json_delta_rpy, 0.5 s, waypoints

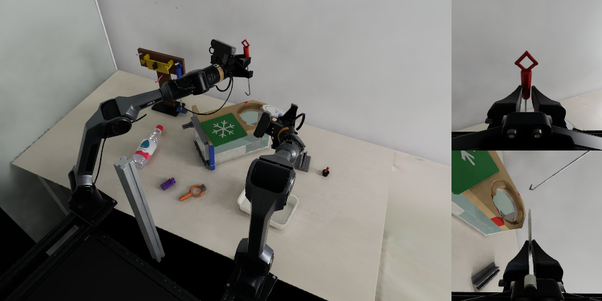R 478 -209 225, 86 37 -36, 45 -18 88, 4. L 529 -45 393, 94 -31 -12, -31 -95 4, 17. Camera -352 -370 993, 60 27 -75, 41 -91 0

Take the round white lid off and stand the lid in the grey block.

{"right": {"position": {"x": 5.2, "y": -26.2, "z": -15.3}, "rotation": {"roll": 9.6, "pitch": 11.3, "yaw": -18.2}, "grip": 0.00}, "left": {"position": {"x": 0.3, "y": -0.3, "z": -0.9}, "rotation": {"roll": 0.2, "pitch": 0.0, "yaw": 0.0}, "grip": 0.00}}
